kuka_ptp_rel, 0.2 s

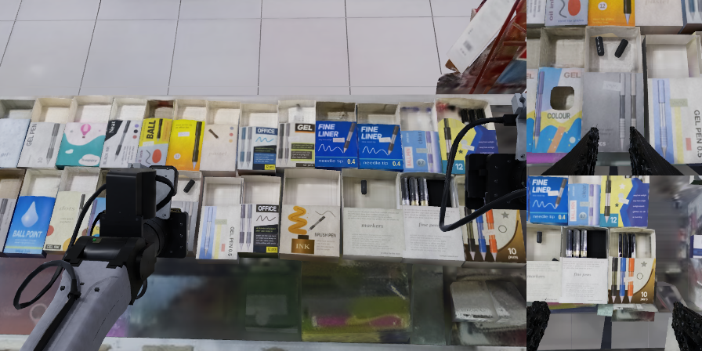R joints -6 77 72 -59 -2 -5, 316 -258 206, 44 -1 -90, -2 -100 0, 94. L joints -2 72 36 -21 -1 0, 305 223 86, 55 -1 -83, -2 -100 -1, 26. Camera -16 19 846, 47 6 -88, 3 -100 -5

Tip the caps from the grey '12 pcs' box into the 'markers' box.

R: GRIP(93.8)
L: PTP_REL {A1 -0.10, A2 3.41, A3 1.96, A4 1.74, A5 -0.10, A6 -0.08}
L: GRIP(25.7)
